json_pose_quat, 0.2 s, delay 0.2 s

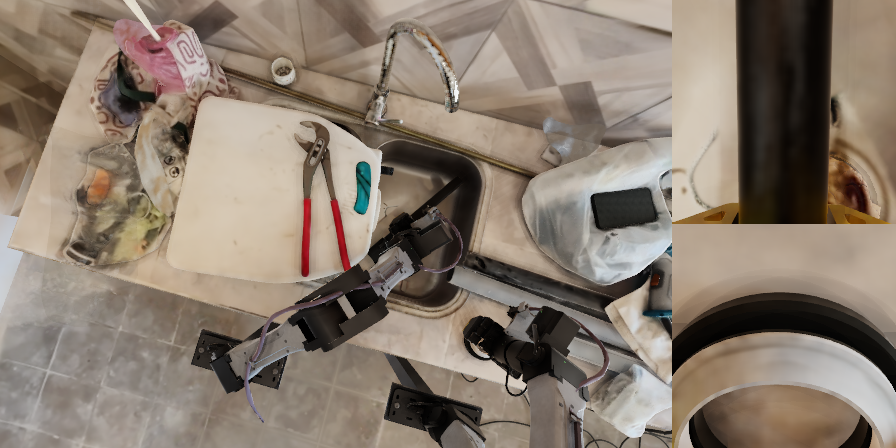R 189 -308 26, -1 1 -100, -39 -92 -1, 76. L 426 -91 -109, 52 -3 -86, -52 -81 -28, 27. Camera 258 67 858, 12 3 -99, 26 -97 0
{"right": {"position": [0.189, -0.308, 0.026], "rotation": [0.006, -0.979, 0.202, 0.007], "gripper": 0.076}, "left": {"position": [0.426, -0.091, -0.109], "rotation": [0.068, -0.915, 0.301, -0.259], "gripper": 0.027}}

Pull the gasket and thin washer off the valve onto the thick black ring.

{"right": {"gripper": 0.071}, "left": {"position": [0.423, -0.081, -0.129], "rotation": [0.071, -0.928, 0.300, -0.208], "gripper": 0.000}}
